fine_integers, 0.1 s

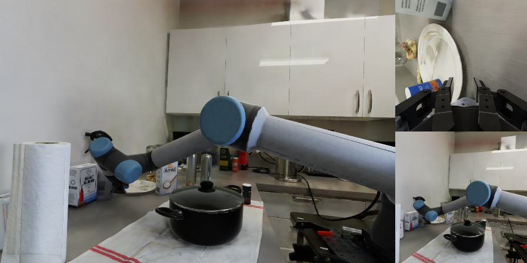R 895 -252 56, 11 -71 -69, -11 69 -72, 30. Camera 401 528 320, 21 -98 0, -98 -21 4
89455,-25185,5627,-2154,28315,-12029,3007

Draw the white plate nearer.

90074,-26137,4263,-2501,28083,-12212,3016
